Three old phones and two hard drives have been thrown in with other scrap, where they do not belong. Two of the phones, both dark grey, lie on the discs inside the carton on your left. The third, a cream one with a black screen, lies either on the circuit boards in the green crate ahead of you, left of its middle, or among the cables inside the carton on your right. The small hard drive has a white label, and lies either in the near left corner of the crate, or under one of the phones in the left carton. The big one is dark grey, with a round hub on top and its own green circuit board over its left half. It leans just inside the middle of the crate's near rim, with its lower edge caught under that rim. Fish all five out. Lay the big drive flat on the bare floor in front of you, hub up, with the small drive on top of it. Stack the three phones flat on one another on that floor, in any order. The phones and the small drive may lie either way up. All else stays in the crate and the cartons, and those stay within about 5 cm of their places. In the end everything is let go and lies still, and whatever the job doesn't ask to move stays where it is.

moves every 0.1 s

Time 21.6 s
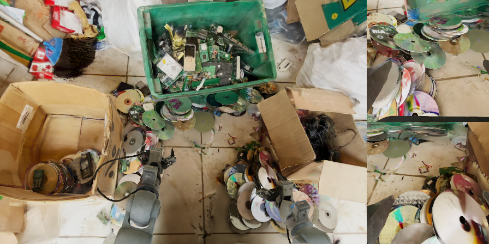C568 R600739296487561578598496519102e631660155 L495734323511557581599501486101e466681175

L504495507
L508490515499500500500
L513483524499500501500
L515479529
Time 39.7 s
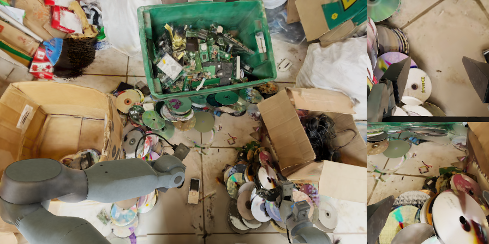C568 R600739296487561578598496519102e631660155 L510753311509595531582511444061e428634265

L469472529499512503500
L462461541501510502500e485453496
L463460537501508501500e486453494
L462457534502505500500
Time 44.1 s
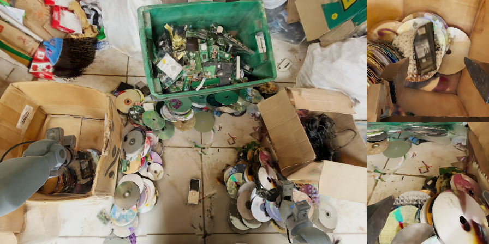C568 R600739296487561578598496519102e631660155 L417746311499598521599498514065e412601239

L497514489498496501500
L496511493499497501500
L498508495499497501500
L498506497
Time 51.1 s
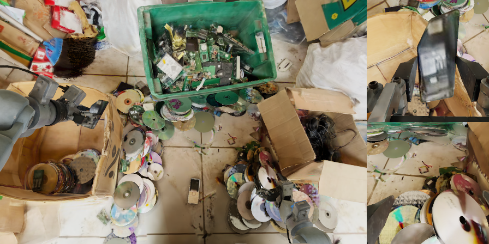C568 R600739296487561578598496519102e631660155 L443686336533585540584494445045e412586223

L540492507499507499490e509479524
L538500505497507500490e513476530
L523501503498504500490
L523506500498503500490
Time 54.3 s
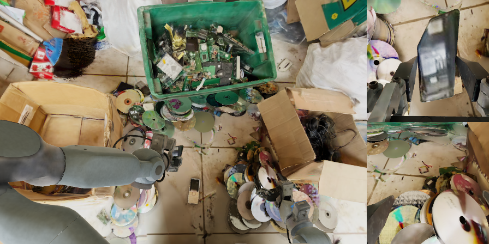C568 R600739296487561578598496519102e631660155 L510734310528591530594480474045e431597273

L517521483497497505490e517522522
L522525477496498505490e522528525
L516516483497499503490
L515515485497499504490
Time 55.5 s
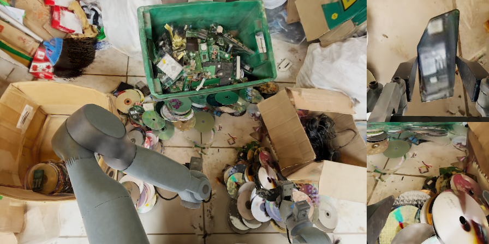C568 R600739296487561578598496519102e631660155 L528758291507598520599497483045e457624293

L510527490499498504490
L515532484497498503490e521537500
L508521491498498502490e509526497
L505522494
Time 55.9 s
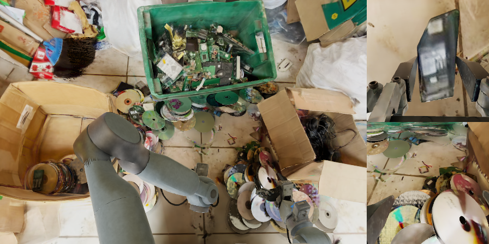C568 R600739296487561578598496519102e631660155 L532768287503598518599500485045e464634293

L506525496500500501490
L505526493
L504521495e505523493
L502517497500499501490e501520492
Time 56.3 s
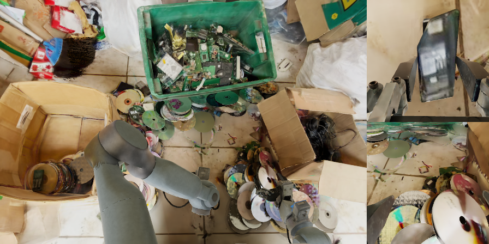C568 R600739296487561578598496519102e631660155 L534776286502598518599501485045e467641292

L501510497
L501508499
L503508499
L502509498
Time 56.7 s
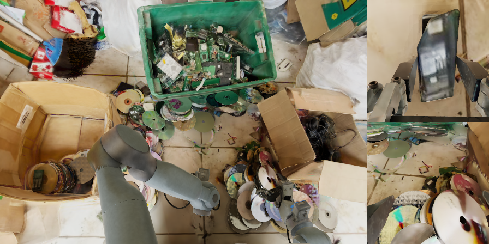C568 R600739296487561578598496519102e631660155 L534780285501598518599502486045e468645290

L502508498e497512493
L501508498e496512492
L500509498
L500507499
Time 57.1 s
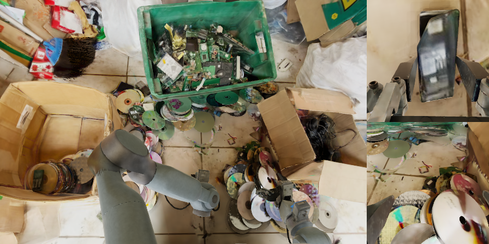C568 R600739296487561578598496519102e631660155 L535783284501598518599502486045e467649288

L501503500
L502501499
L502501499
L502501499
L502501499
L502500499
hold
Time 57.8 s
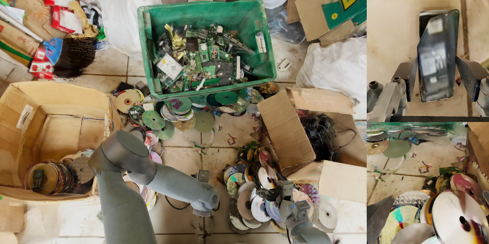C568 R600739296487561578598496519102e631660155 L535783284501598518599502486045e468649288

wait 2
L501502499
L500503499
L500503500500500500517
L500502499499500500517
L500501499499500500515
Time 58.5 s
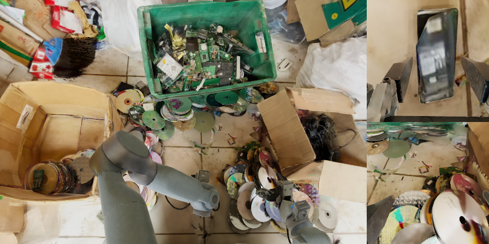C568 R600739296487561578598496519102e631660155 L535784284501598517599501486059e468650288

L499500500500500500505
hold
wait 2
L498498501
L499496501
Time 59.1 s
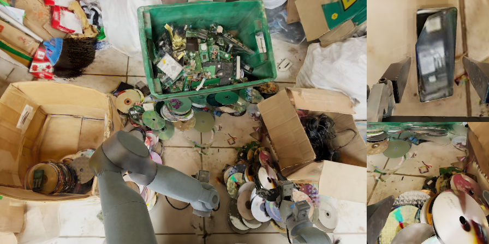C568 R600739296487561578598496519102e631660155 L536784284501599517599501486061e467649288

L498485501
L497474502e485490499
L493463506500503499500e474480499
L490456508500506498500
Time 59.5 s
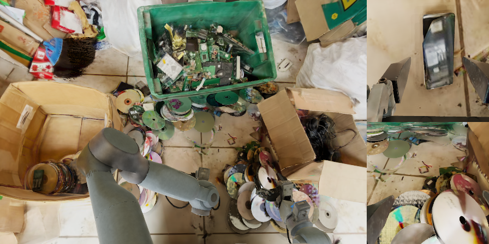C568 R600739296487561578598496519102e631660155 L533773285502599517598501483061e460643288

L478454516500510496500
L471455520500515495500
L462458523501515496500
L464458522501515495500e448452471
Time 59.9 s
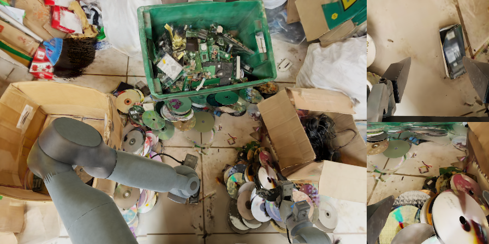C568 R600739296487561578598496519102e631660155 L522756292513598515592493462061e443623283

L462458522501514495500e448457463
L463459523501512495500
L464458524502510496500
L462459524502508497500
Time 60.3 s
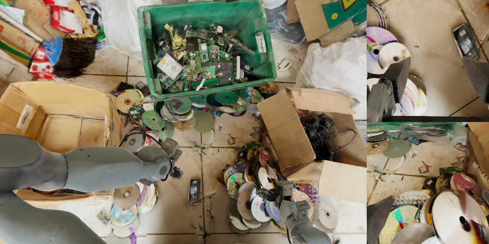C568 R600739296487561578598496519102e631660155 L507739300523597513583488445061e425607267

L462459523502506497500
L461459525503505498500
L461459526504503498500
L462458525504501498500
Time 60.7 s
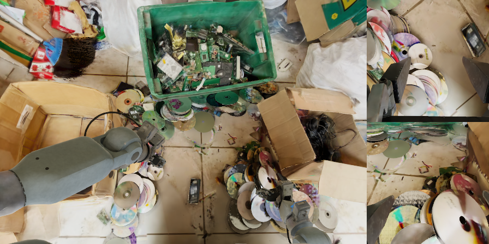C568 R600739296487561578598496519102e631660155 L492723308528595514577486438061e416598250

L461459524504501498500e488482463
L462459525504501498500e492483467
L459459526504501499500
L460458525504501498500
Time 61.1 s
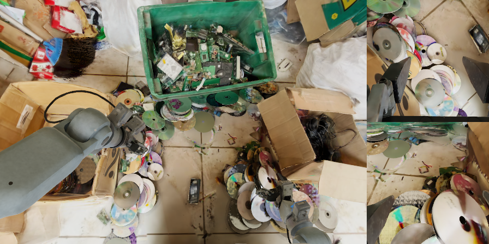C568 R600739296487561578598496519102e631660155 L477707316531594516574487434061e412593236

L456461522504500498500
L452465518503499499500
L455476510e498493481
L460484505500498500500
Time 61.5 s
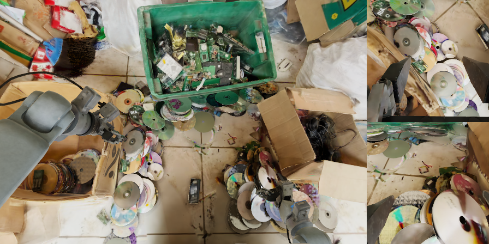C568 R600739296487561578598496519102e631660155 L460695320533593518574487433061e411591227

L462488500
L474492502
L475497501498498501500e506480506
L469501497495499502500e510468516
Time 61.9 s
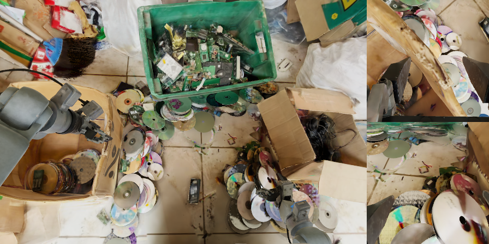C568 R600739296487561578598496519102e631660155 L449693319532593516574485434061e411588225

L458502497494498504500
L472502498496498503500
L474508497494499504500e511481521
L471512494490499505500e516478533
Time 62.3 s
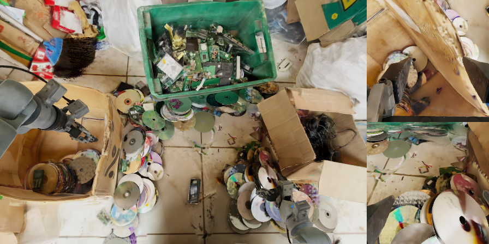C568 R600739296487561578598496519102e631660155 L438694317528596508575483437061e415580232

L462516493489498506500
L475511496493499503500
L476511496495497503500e509495519
L472514494494496504500e509497520
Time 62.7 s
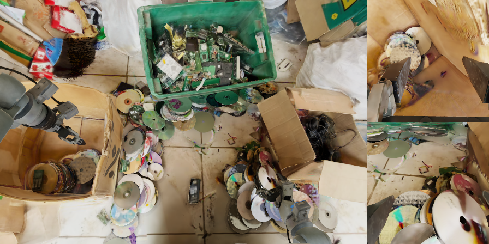C568 R600739296487561578598496519102e631660155 L427699315523597498578480441061e419576242

L465518490493496505500
L477512493495497503500
L478512492498495502500
L475515489498493502500
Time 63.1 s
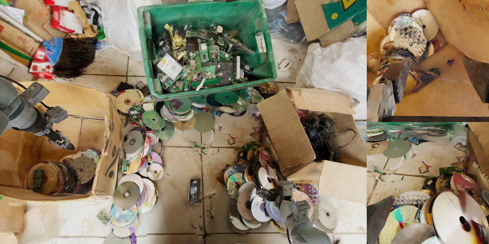C568 R600739296487561578598496519102e631660155 L417705311520598493582480446061e420578246

L470520484498491502500
L479513490499493501500
L480513489500492500500
L477516487502490500500
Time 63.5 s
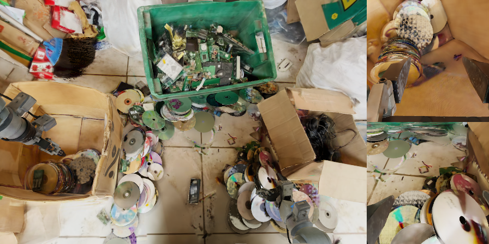C568 R600739296487561578598496519102e631660155 L408711306519598494588480456061e417582244

L472521481502488501500
L483512488501492500500
L483511491501492500500
L478515489502490500500
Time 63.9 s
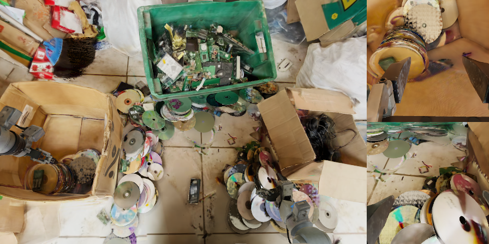C568 R600739296487561578598496519102e631660155 L401716302519598498592481465061e414587238

L474519482502489500500
L481513487501492500500
L485509493502493501500
L485509494502494501500
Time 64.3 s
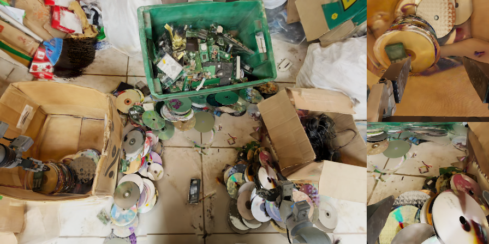C568 R600739296487561578598496519102e631660155 L393722296519598503596483476061e411592232

L487510491501494500500
L488508494501495500500
L491506495501496500500
L493505496501496500500
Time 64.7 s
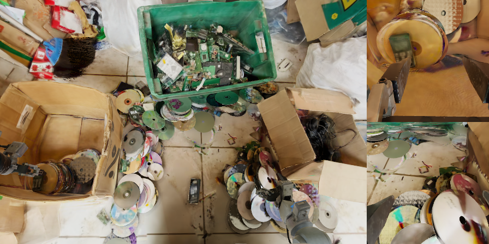C568 R600739296487561578598496519102e631660155 L389726292519598505597483483061e410595229

L494504497501497500500
L493504497500497500500
L493504498
L494504497501497500500e498507493
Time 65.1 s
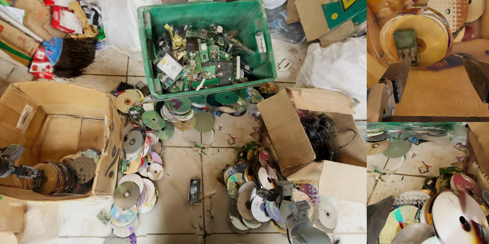C568 R600739296487561578598496519102e631660155 L386727291518598506597483486061e410596229

L496502498e498506492
L498501499
L499499502
L499500501
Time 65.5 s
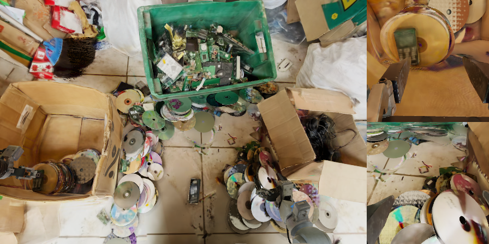C568 R600739296487561578598496519102e631660155 L386728291519598507598482487061e410598227

hold
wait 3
L495508500
L491515499500500501500
L487522498499501502494
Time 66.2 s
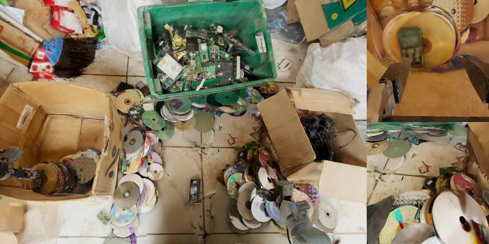C568 R600739296487561578598496519102e631660155 L384732291518598507598483487060e410600231

L485526499500501502494
L484530497499501502494
L483531495
L488527497
